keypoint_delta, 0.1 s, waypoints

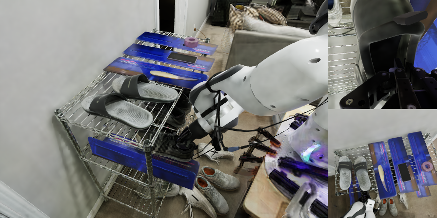R 50 681 482, -66 75 -5, -18 -23 -96, 7. Camera 641, 0 69 72, 100 0 0

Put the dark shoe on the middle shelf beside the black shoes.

R531511565494493494496496508
